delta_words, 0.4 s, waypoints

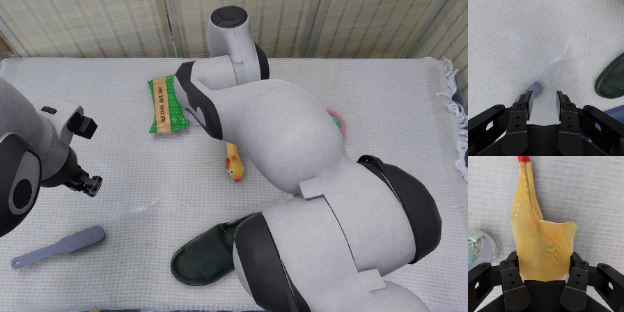R -3 814 481, 1 100 0, 100 -1 9, 53. L -280 614 191, 0 100 0, 94 0 -33, 30. Camera 863, 1 92 38, 100 -1 0

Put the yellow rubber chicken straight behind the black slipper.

R left 2 down 2 away 1 tipaway 0 open 32
